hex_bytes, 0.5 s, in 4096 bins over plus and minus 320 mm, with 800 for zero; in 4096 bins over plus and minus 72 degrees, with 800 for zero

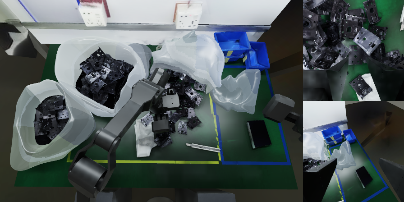R 390 460 156, 31 64 70, 91 1 -42, 86. L 52 711 218, 37 93 1, 8 -2 -100, 36. Camera 761, 0 94 35, 100 0 0

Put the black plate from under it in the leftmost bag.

8008008008008008000007F37FF82D7F38107FA944
